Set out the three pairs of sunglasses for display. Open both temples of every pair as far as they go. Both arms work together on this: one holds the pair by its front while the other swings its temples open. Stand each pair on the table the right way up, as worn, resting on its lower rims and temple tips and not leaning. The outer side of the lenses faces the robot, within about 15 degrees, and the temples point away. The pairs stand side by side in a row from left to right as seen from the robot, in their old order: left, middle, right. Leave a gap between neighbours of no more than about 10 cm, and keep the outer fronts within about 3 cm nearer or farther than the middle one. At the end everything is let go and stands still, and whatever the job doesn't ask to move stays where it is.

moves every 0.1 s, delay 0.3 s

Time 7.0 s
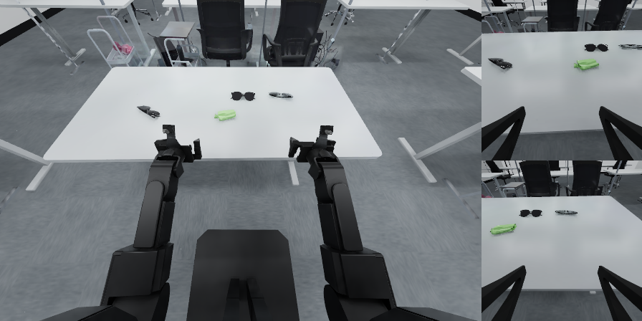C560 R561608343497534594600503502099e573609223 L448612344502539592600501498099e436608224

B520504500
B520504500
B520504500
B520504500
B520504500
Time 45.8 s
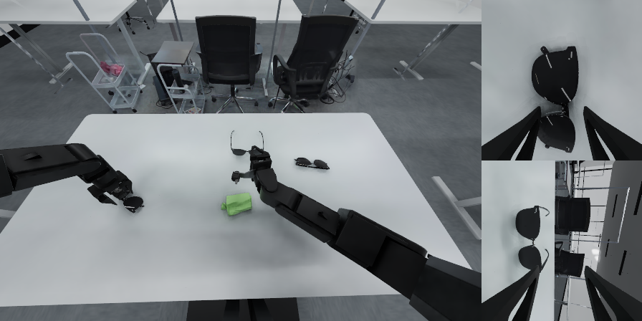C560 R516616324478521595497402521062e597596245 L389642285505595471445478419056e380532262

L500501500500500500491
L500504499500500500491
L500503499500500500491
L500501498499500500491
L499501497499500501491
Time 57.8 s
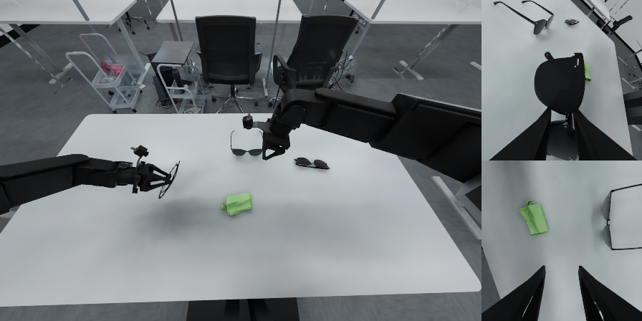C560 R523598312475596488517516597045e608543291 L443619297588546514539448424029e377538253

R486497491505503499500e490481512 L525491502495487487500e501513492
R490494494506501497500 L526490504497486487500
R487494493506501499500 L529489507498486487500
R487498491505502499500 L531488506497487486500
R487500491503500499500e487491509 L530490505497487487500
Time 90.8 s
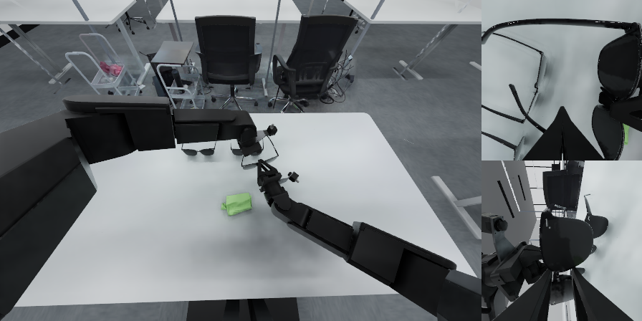C560 R522618315468506595502600495026e605593238 L513621325519598507531500405000e432546302

L472495506e477497491
L481492505
L491496499
L494496500
L502492500
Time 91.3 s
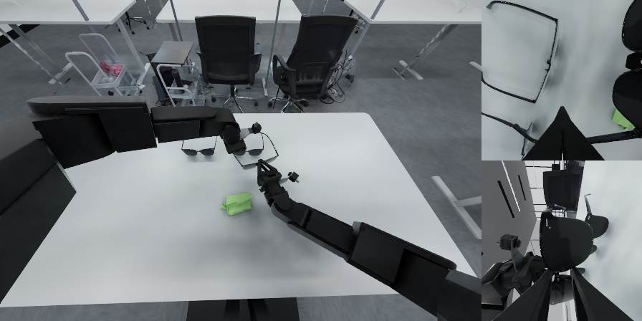C560 R522618315468506594501600495026e605593238 L500621327519598507531501405000e424545299

L508489500
L513468495
L515448490
L518434487501503497500
L516429491503502497500
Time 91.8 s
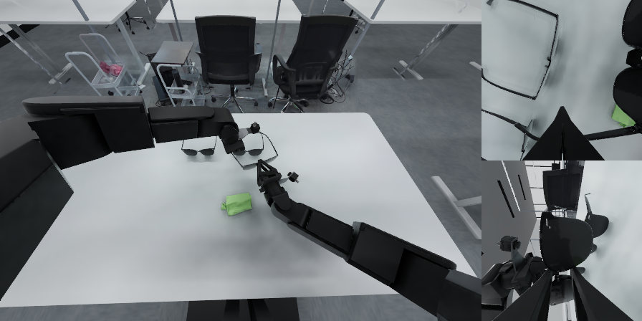C560 R522618315468506595501600495026e605593238 L500620326517598507533501406000e422544299

L510454496503502497500
L506478497501503498500
L499493499
L498495500
L498494501
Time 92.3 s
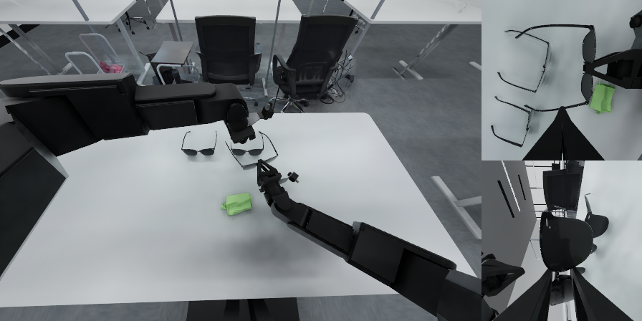C560 R522618315468506595501600495026e605593238 L507599322519598507531500405000e422537301

L499494501
L499494501
L499495502
L499497500
L499498500
hold
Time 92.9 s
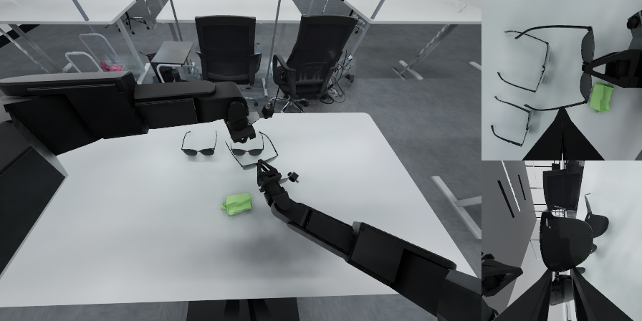C560 R522618315468506595501600495026e605593238 L507597322519598506531500405000e421536300

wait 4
R513500508498503499500 L488498500500500499540
R526500516497506499500 L475497500500500499540
R537498523497508499500 L466496502501498500540
R529495519499506499500 L478496501501499500520
R526493518500506499500e506497493 L484495499501501499507e486486494
R529496519498507499500e504499490 L480495500e484484492
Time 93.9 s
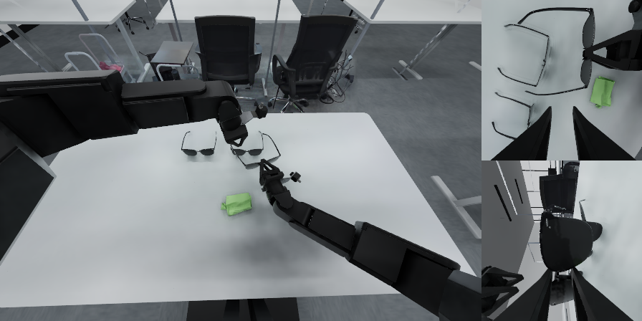C560 R527620317472510596501600490026e606592238 L500597321519598506531500405034e417534298

R537497522497509500500 L469495501
R523499513497505500500 L477499501
R526499514498505499500 L482500498
R532499518497507499500e501501490 L481498498
R539497523497509498500e500502489 L474497500
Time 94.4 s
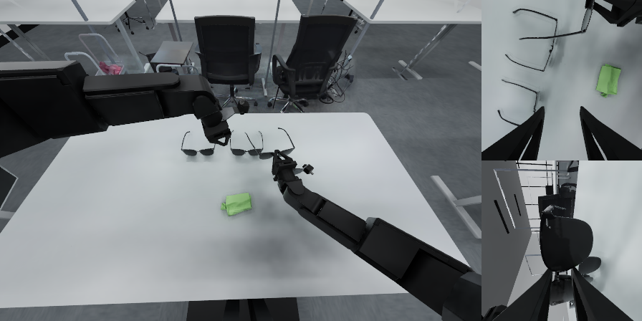C560 R541619326483514598502599486026e610590236 L486595322519598508533501405047e406528293

R530496517499508500500 L479498502
R519508511498505501500 L483498501
R524516514496506501500e490508493 L482497499
R530518518496508499500e487510492 L477497501
R522511512498507500500 L483498502
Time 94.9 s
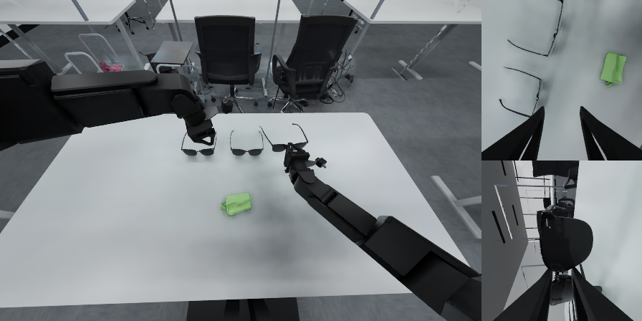C560 R554618334492517598502599483026e611590234 L478594322520598507531501405047e399526288

R508518503498503500500 L491499501
R504520501499501500505e484511491 L493499501
R502522500e480513489 L491498502
R504521498498503502500 L491498502
R503517499 L494499502
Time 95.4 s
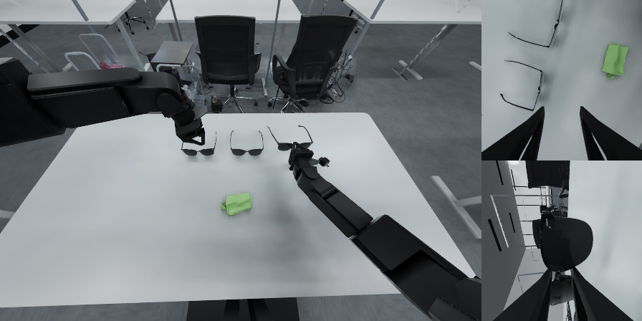C560 R562624339498520598502598480026e608592232 L471593321520598507530500405047e394524284

R504512500 L495500502
R502509501e488507494 L496500502
R501508501e486507493 L496499503
R502510499499503502500 L495499503
R502513498 L495499503
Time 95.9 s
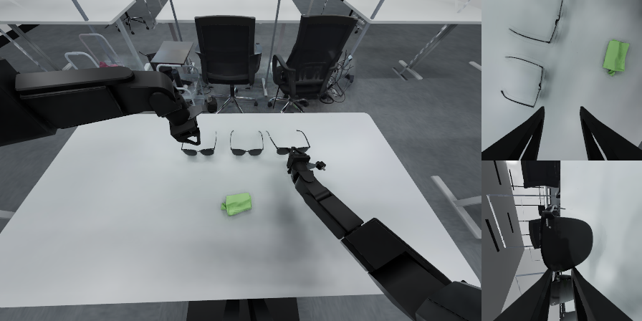C560 R562631339497520598503598480025e602596230 L468592321520598507530500405047e392523282

R503509499 L496500502
R501505500 L498500502
R500500500 L500500502
R500500500500501500534 L500500503
R500500500500501500534 L500500502
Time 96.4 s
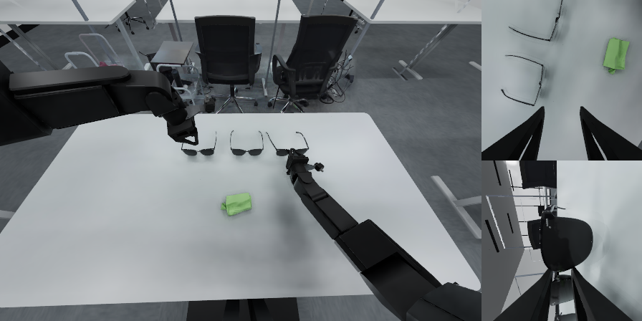C560 R563635339499521598501598479025e599598229 L467592321520598507530500405047e392523281

R500500500500500501524
R500500500499500501506
hold
hold
hold
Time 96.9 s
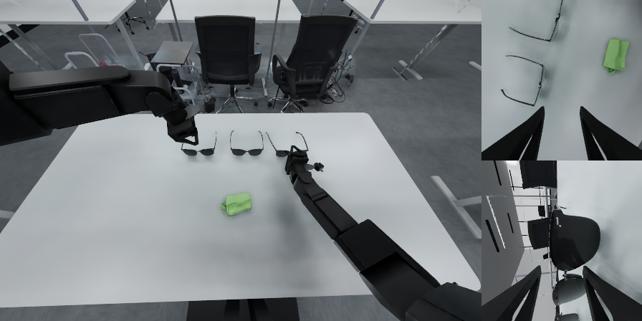C560 R562635339499521598501598479057e599598229 L467592321520598507530500405047e391523281

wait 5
R500498495
R500497491
R500495483
R502493478
R508477475e512494470
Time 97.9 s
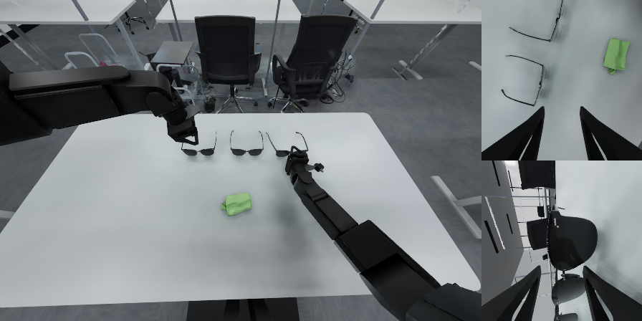C560 R562635337499522598500598478057e600598226 L467592321520598507530500405047e391523281

R517463474e519489466
R521447477504500499500
R519443479504499499500
R518443479504499499500
R517444477503499499500e519482470
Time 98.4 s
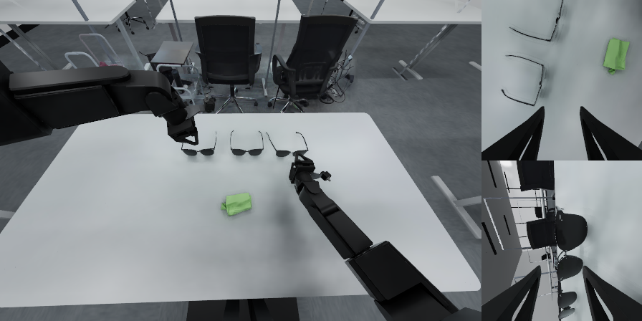C560 R566626325500525597499597475057e604596214 L467592321520598507530500405047e391523281

R510463486e508490479
R504479496504500500500
R499494502
R499498502
R499498502
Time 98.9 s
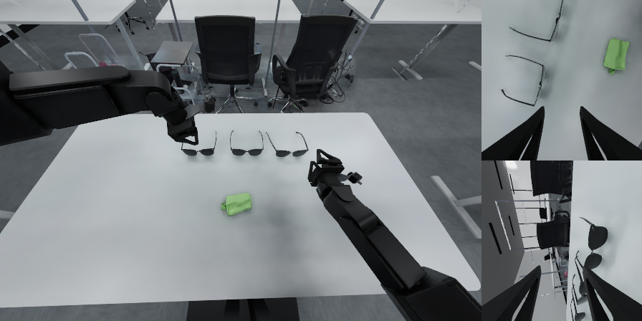C560 R572609316500522597500597478057e612589203 L467592321520598507530500405047e392523281

R499498502
R499498502
R500498502
hold
hold
hold
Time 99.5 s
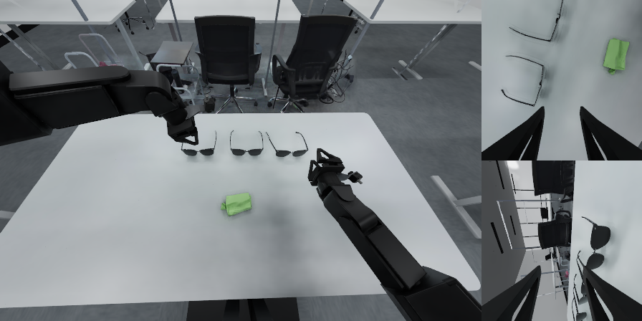C560 R572608317500521598500598479057e612589203 L467592321520598507530500405047e391523281

hold
hold
hold
hold
hold
